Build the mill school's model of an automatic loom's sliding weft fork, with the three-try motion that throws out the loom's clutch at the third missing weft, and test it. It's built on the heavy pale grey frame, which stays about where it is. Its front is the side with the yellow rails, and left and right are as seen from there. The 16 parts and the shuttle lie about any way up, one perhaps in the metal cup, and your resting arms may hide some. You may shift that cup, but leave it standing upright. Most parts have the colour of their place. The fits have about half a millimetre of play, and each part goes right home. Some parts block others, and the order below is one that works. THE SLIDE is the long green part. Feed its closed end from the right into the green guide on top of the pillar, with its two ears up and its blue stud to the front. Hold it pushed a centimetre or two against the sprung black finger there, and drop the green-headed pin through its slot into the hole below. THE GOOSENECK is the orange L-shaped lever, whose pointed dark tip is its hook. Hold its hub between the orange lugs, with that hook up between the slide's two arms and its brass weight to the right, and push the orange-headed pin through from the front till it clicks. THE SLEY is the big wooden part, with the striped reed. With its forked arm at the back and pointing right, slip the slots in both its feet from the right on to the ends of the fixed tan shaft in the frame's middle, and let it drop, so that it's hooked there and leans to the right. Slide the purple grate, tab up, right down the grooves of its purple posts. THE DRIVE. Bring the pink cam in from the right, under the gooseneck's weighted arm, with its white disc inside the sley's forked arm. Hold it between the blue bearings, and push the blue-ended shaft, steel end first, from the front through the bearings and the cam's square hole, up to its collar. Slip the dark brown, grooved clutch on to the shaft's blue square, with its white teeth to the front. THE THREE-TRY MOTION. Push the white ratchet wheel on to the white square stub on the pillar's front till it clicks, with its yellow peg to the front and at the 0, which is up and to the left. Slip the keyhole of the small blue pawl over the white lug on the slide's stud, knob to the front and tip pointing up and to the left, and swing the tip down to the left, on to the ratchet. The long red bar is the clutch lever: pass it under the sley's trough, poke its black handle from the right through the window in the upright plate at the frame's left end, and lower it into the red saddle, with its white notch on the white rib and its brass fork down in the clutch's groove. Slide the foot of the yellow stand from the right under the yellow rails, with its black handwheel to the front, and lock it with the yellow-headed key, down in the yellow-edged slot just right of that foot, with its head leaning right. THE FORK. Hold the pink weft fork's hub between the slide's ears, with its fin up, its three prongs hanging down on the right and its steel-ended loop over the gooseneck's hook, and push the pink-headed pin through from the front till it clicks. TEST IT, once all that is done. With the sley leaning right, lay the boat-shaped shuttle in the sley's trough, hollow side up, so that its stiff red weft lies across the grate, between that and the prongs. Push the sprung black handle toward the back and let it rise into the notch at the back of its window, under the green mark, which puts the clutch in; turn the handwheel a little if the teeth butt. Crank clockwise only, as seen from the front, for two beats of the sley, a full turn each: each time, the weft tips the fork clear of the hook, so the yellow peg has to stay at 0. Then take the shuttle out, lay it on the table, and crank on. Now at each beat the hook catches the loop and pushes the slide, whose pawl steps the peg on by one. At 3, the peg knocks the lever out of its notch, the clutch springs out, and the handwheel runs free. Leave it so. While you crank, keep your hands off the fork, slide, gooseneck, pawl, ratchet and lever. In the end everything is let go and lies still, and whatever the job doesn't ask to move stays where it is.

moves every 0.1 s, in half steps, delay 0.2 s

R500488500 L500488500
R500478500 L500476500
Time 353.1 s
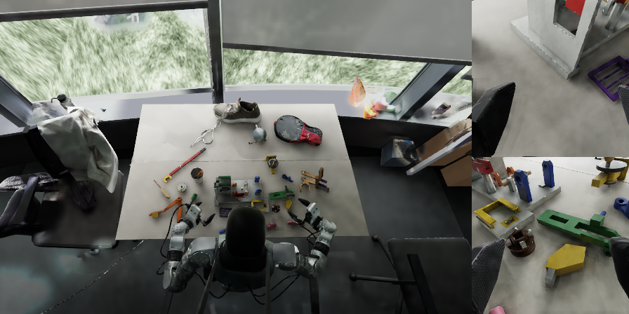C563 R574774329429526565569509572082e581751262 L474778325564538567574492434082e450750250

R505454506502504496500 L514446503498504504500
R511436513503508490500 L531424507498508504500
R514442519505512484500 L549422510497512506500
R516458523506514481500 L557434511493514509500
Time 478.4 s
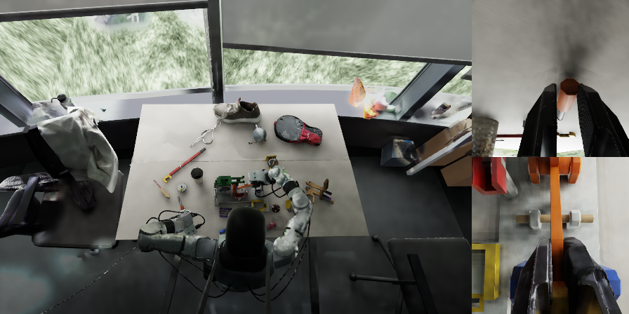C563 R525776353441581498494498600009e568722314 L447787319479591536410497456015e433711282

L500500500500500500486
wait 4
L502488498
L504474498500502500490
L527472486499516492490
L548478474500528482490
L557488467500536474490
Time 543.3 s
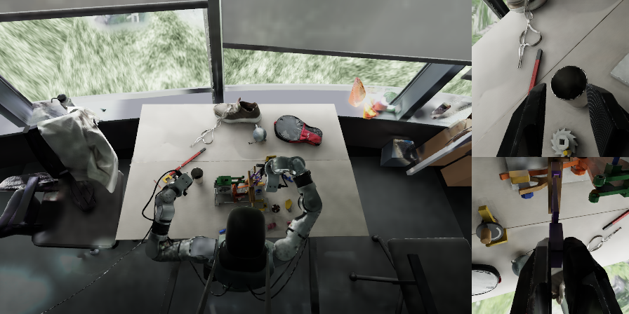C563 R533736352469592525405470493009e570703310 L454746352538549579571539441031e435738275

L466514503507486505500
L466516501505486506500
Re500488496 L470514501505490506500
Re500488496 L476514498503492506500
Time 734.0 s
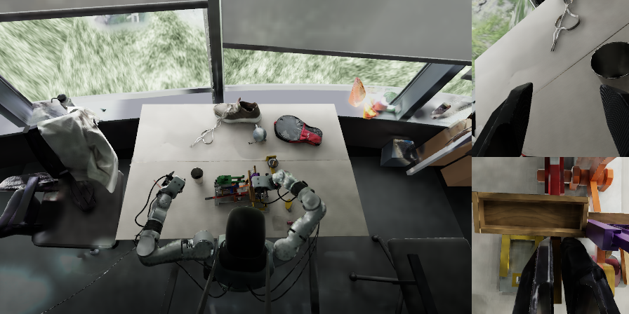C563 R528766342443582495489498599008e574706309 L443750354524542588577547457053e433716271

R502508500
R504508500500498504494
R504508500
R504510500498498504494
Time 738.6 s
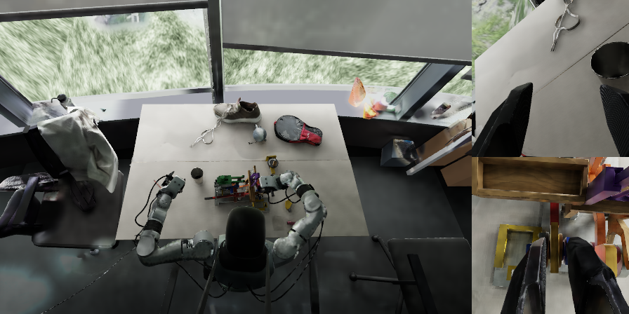C563 R535766343435576493485496599016e576711308 L443750354524542588577547457053e433716271

R518470520524468480500
R518476522524468480522
R516478523526468480522
R516480523526468480512
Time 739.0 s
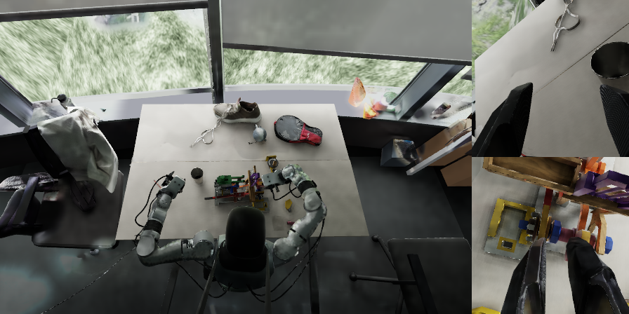C563 R538761347445583493466485593026e575708309 L443750354524542588577547457053e433716271

R514482523526468480500
R514486523526468482500
R516488523526468482500
R516492523526468480500
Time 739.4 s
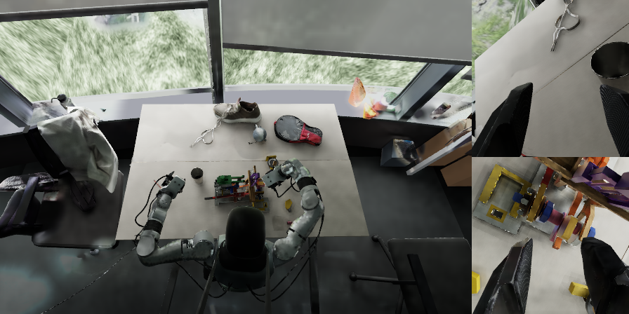C563 R541758350456590497447476581037e572707310 L443750354524542588577547457053e433716271

R514494523526468480500
R514498525526468480500
R514500525526468480500
R514504525526468480500
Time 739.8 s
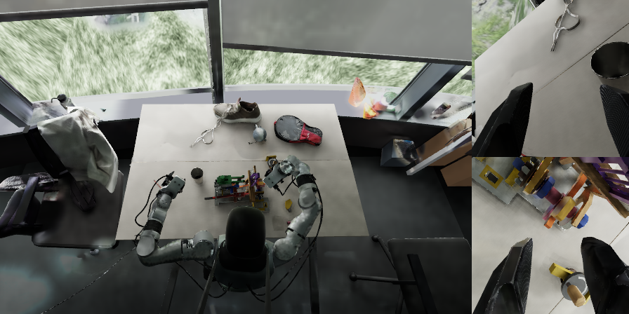C563 R544758354467594504429472565038e570707312 L443750354524542588577547457053e433716271

R516508525526470480500
R518512524526470478500
R520516522526468476500
R518520522526468476500
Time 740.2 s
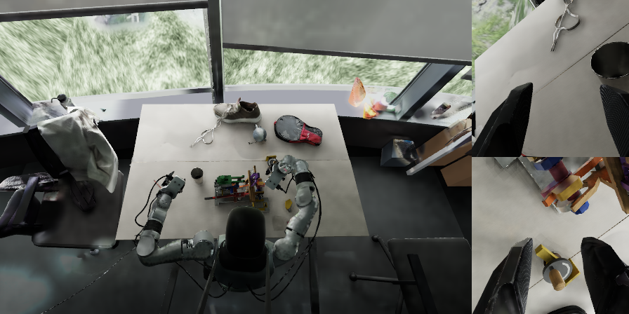C563 R546759358475596514416472546038e567707313 L443750354524542588577547457053e433716271

R520524522524468476500
R518528522524468476500
R518530524524468478500e506508499
R518534524526468478500e510512497
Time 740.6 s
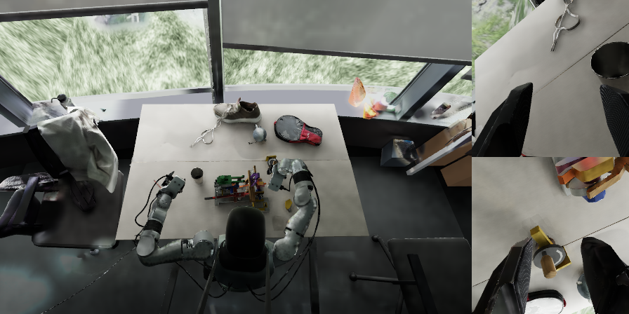C563 R549763361483596524406477524038e567707313 L443750354524542588577547457053e433716271

R519534528528468477500
R519538528528468477500
R514538525524470480500
R514530519519478484500
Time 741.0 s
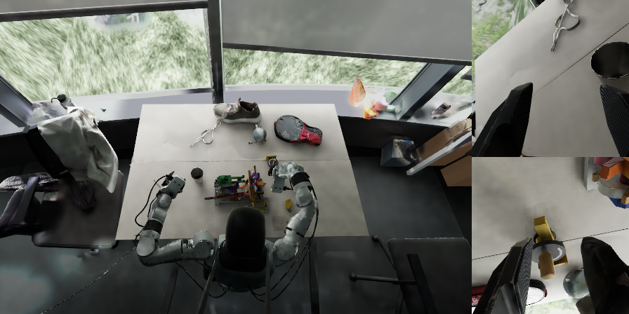C563 R551770365488593535401486503038e568709313 L443750354524542588577547457053e433716271

R511524515513484487500
R511524513509488489500
R511522513507490491500
R507520511507492493500
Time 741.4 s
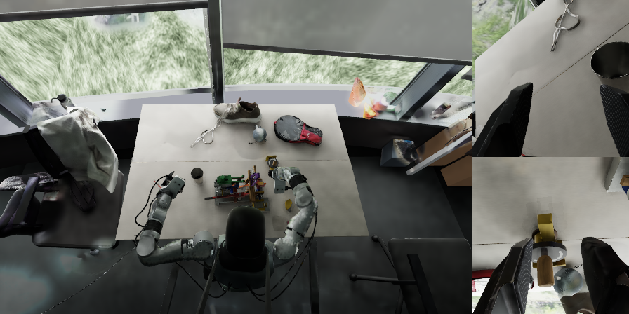C563 R553774368490590542401493491038e568711313 L443750354524542588577547457053e433716271

R509516511507494491500
R507516509507494491500
R505518508505492493500
R505516506505492493500
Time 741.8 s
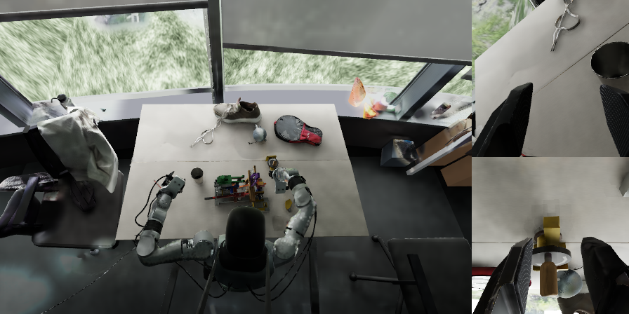C563 R554777370491588546401496487038e568713314 L443750354524542588577547457053e433716271

R502510504502494496500
R504504504
R504504500
R504504500
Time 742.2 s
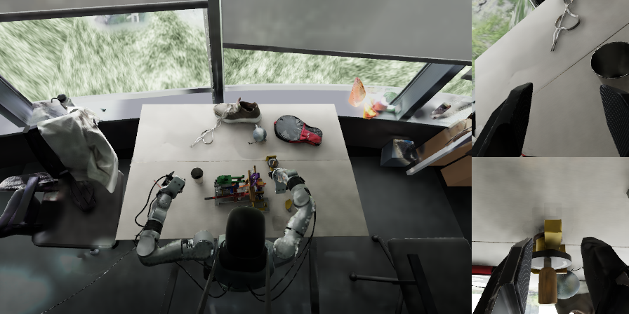C563 R554779371490588547401497484038e568714314 L443750354524542588577547457053e433716271

R504504498
R504504500
hold
hold
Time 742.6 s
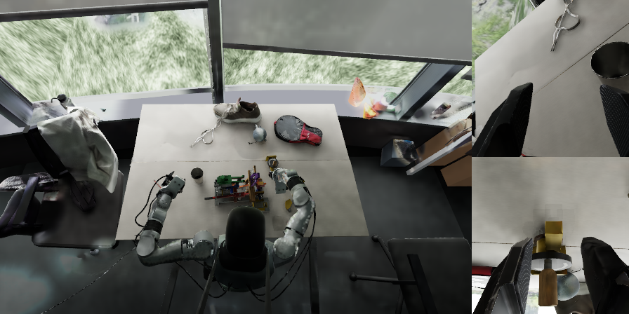C563 R554779370491588547401498484038e567714314 L443750354524542588577547457053e433716271

hold
hold
R499512508
R499522514498500498500
R501518514
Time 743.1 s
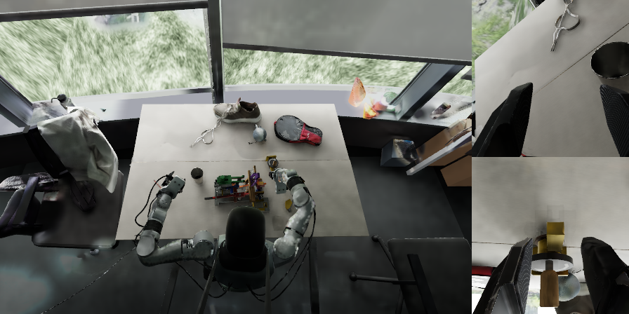C563 R554780371491588547401499483038e566715314 L443750354524542588577547457053e433716271

R509512511
R509512509
R505516508
R507514509
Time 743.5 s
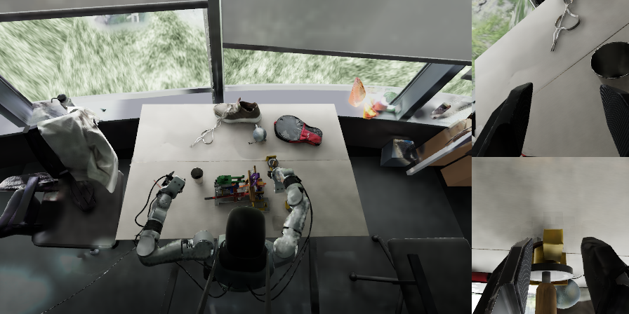C563 R553784373491588546401499483038e562719316 L443750354524542588577547457053e433716271

R507508507
R507508507
R507510507
R507510505
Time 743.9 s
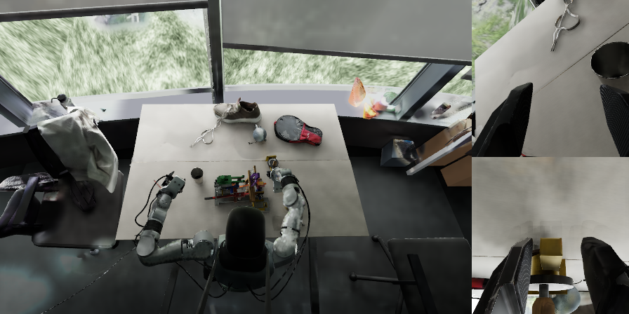C563 R553786374491588546401498483038e559722317 L443750354524542588577547457053e433716271

R512502505
R510498501
R508500499
R506500497
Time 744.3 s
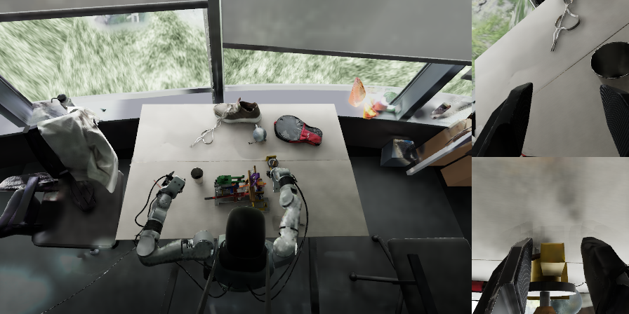C563 R553787375491588546401498484038e557724317 L443750354524542588577547457053e433716271

R506498499
R504500500
R504498502
hold
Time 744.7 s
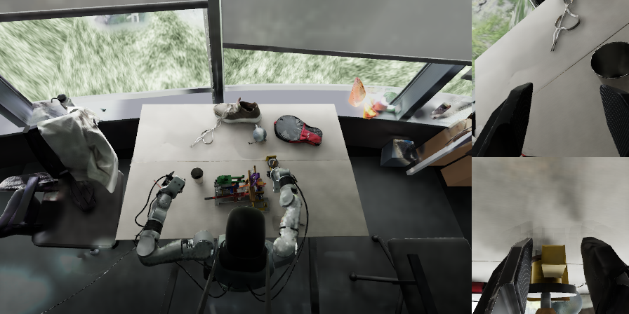C563 R554787375491589546401499484038e557724317 L443750354524542588577547457053e433716271

hold
hold
R500498502
R502496504504500500500
R502496504
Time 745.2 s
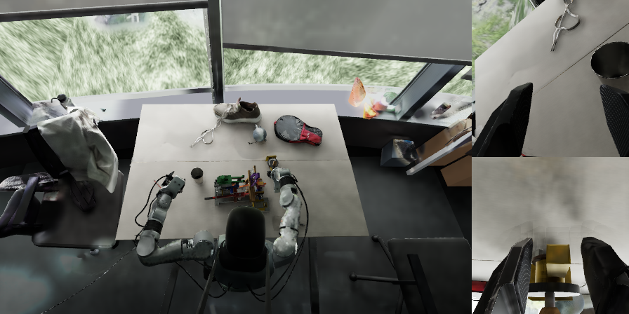C563 R554787375492589546401499484038e557724317 L443750354524542588577547457053e433716271

R498498502
R492496505502500502463
R496494504500500502463
R496494504500500502478
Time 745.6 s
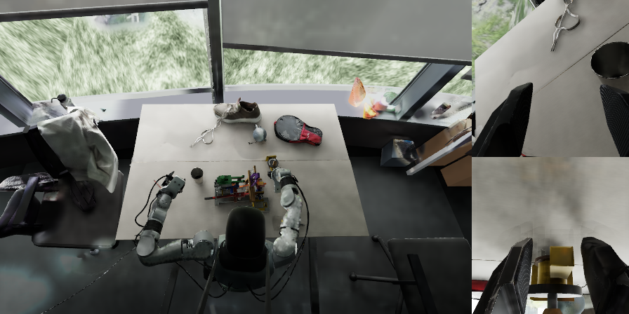C563 R555788375492588546401500484023e558724317 L443750354524542588577547457053e433716271

R498496504502500500486
R498496504502500500486
R498496502502500500486
R500496502
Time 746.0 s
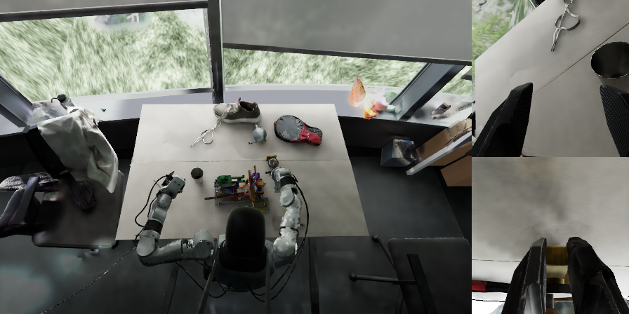C563 R554787375492588546401500484016e558724317 L443750354524542588577547457053e433716271

R498496502
R496498502
R498498502
hold
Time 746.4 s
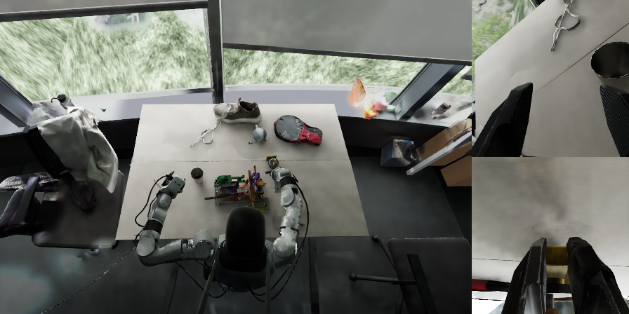C563 R555787375493588546401500484016e558723317 L443750354524542588577547457053e433716271

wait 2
R500486500
R500474498
R499466486495500516490
R497468472491500533490
R493472467490500543490
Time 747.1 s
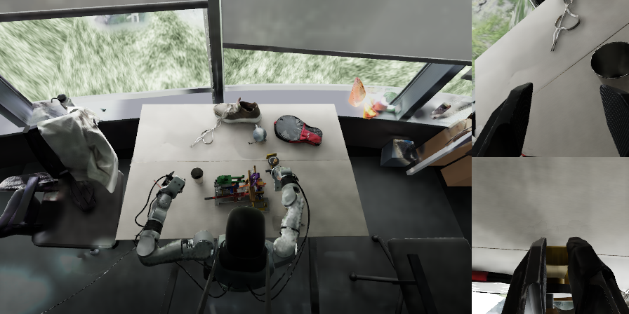C563 R555782375491588548401498484016e561720316 L443750354524542588577547457053e433716271

R485476465490498547490
R483476467490500547490
R487476469490502547490
R487478467490504547490
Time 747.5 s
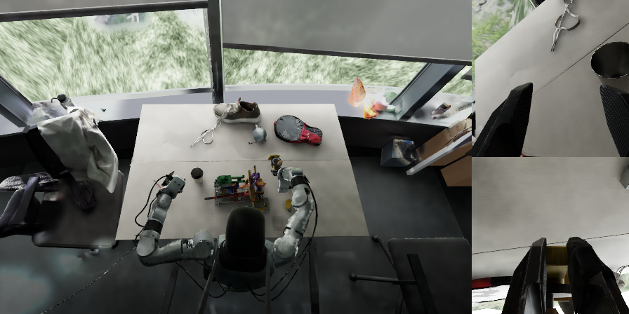C563 R555777370470585544405473486016e568716313 L443750354524542588577547457053e433716271

R489478467490506547490
R489480467490508547490
R485480465490508549490
R487480467490508549490
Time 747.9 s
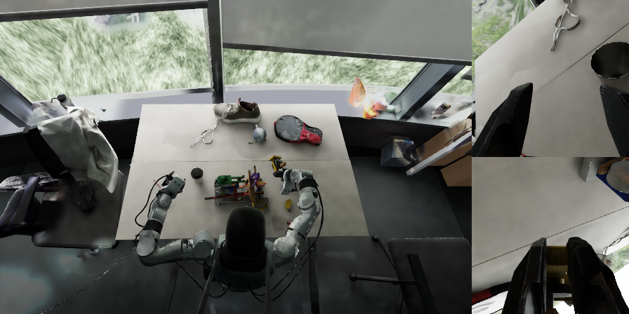C563 R554772366450576542415449492016e573715310 L443750354524542588577547457053e433716271

R487478467490508549490
R489478469490510549490
R493476472492514547490
R489478471490516549490
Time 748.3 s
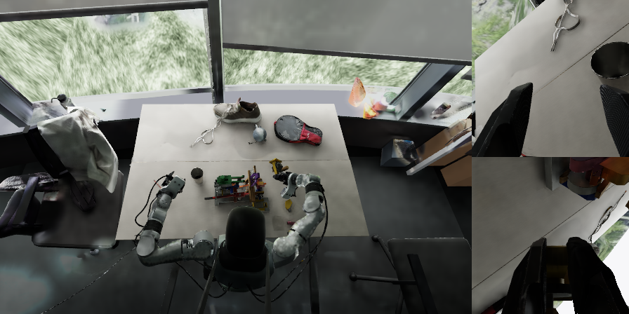C563 R553768361434563542431428499016e578716307 L443750354524542588577547457053e433716271

R487476471490516549490
R487474473492516549490
R490474475492516549490
R490474475492518547490
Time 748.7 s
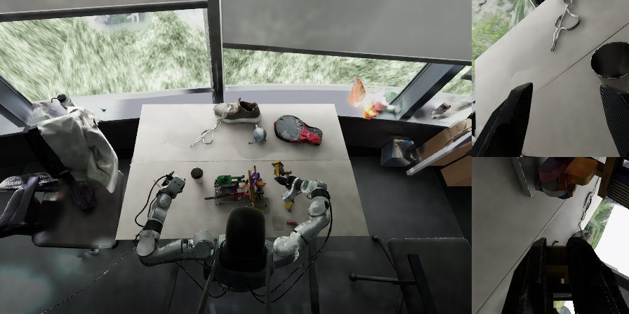C563 R553765356425547546451413510016e582718303 L443750354524542588577547457053e433716271

R492474475492520547490
R490472477492520547490
R490476477492520547490
R492474479492522547490e521514462
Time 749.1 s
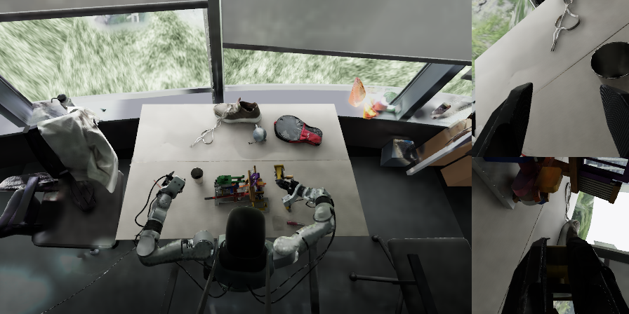C563 R553761352421531553475405518016e586719297 L443750354524542588577547457053e433716271

R496474480490524547490
R494470482492524545490
R493468485492524545490
R496474480490526543490
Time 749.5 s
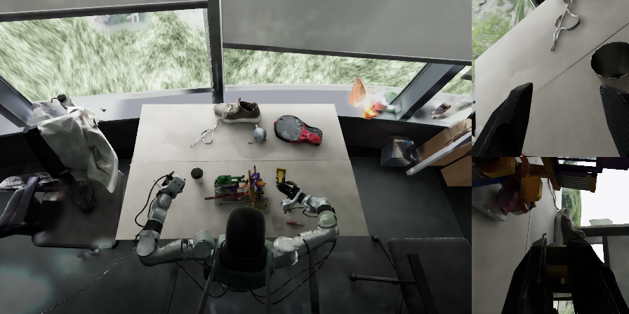C563 R553759349424516563501403525016e589720291 L443750354524542588577547457053e433716271

R498478480490526543490
R500480480488528541490
R498484478486528541490
R500486480486528541490
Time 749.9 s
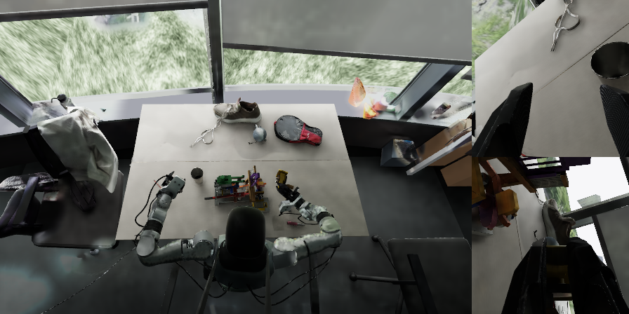C563 R553755346433504574526408529016e591720287 L443750354524542588577547457053e433716271

R500490478484528542490
R502490480484528540490
R502490478483528538490
R502494478481528538490
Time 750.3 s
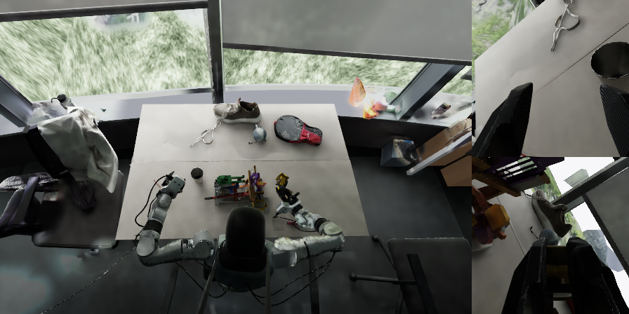C563 R553753344446497584550418529016e592719284 L443750354524542588577547457053e433716271

R502496478479528538490
R502498478479528538490
R502500478477528536490
R502502478477528536490
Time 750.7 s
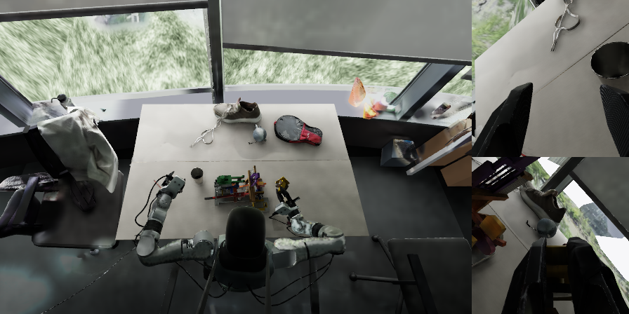C563 R554751341461496592570433526016e593719282 L443750354524542588577547457053e433716271

R502502480475528536490
R500506480475528536490
R500508480473526535490
R500512480471526535490
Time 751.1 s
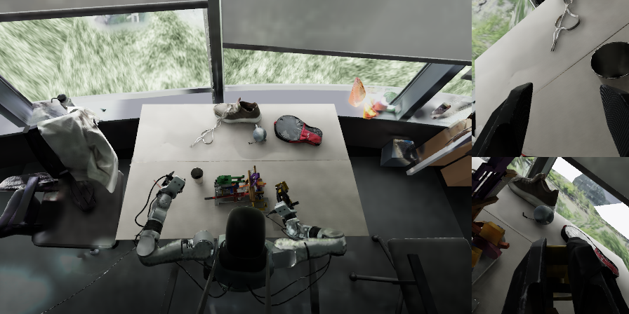C563 R555751340478501597584450520016e593719281 L443750354524542588577547457053e433716271

R498514480469524535490
R498516480469524535490
R494518482469522535490
R495520486467520533490
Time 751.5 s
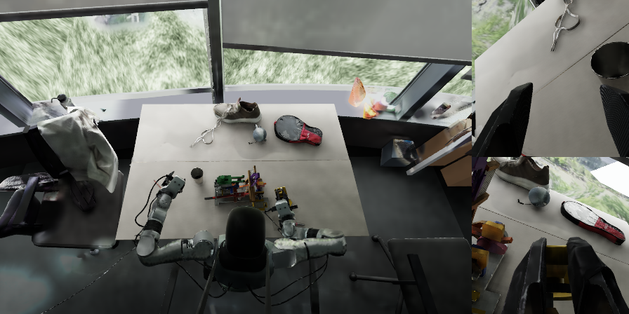C563 R556753338492514599594469512016e593719281 L443750354524542588577547457053e433716271

R493522489465518533490e501502494
R491528491465514531490e501500494
R491528493466510527490
R489520495476504520490
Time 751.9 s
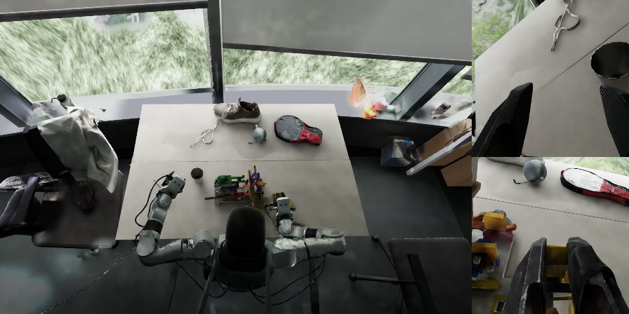C563 R556758337500533594599486505016e593719282 L443750354524542588577547457053e433716271

R485518493481500516490
R485516493485500511490
R486514495487498509490
R484514495489498509490
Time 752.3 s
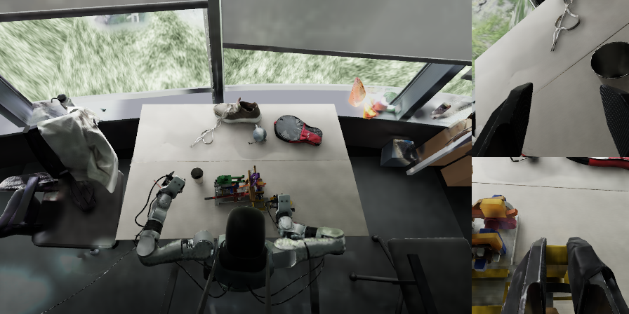C563 R556762337500545590600494503016e592719282 L443750354524542588577547457053e433716271

R486514495489498509490
R484512495491498509490
R488506495495498507490
R489502495499498506490
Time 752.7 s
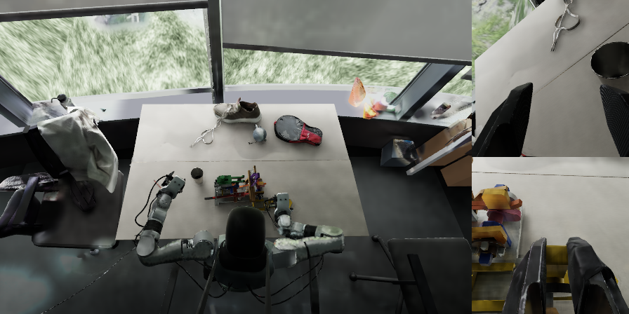C563 R554765338498551586600497504016e592719283 L443750354524542588577547457053e433716271

R494496497
R491496495
R491496495
R493496495
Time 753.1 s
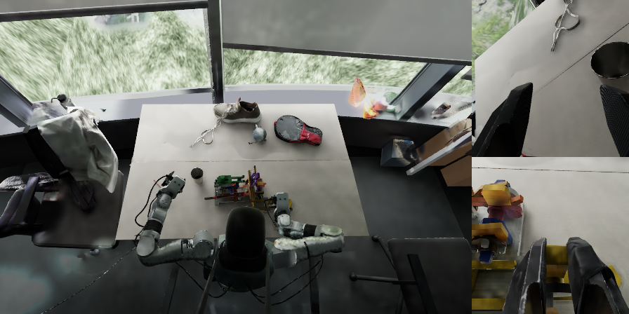C563 R554766338497551586600497505016e592720284 L443750354524542588577547457053e433716271

R491496495
R494496497
hold
hold
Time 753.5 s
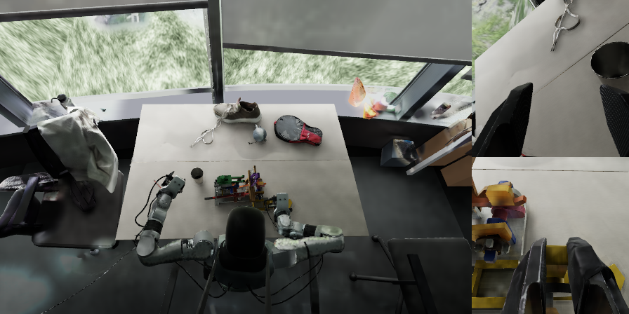C563 R553765337496551586600499505016e592720284 L443750354524542588577547457053e433716271

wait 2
R498502500
R496502500
R492504499
R490504499
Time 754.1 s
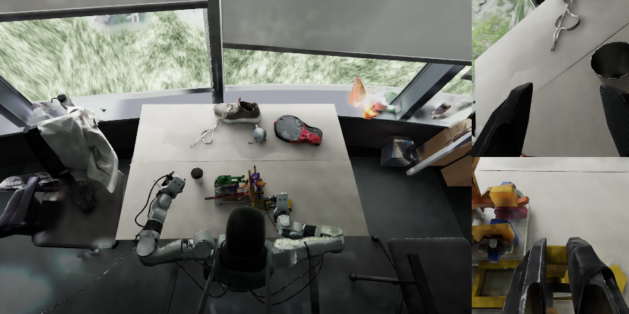C563 R553765337496551586600500505016e592720284 L443750354524542588577547457053e433716271

R488504497500500498490
R490504497
R488504499
R490502499
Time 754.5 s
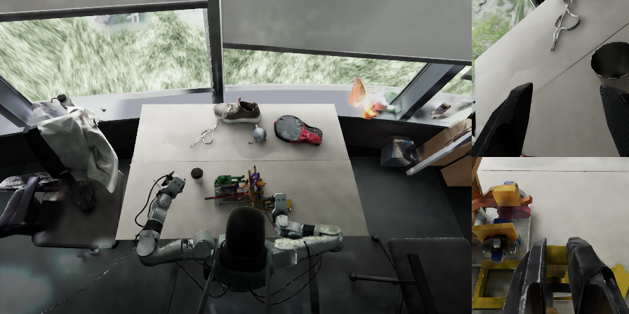C563 R551765337496551586600499505016e592722285 L443750354524542588577547457053e433716271

R490502499
R490500499
R488500499
R488500499
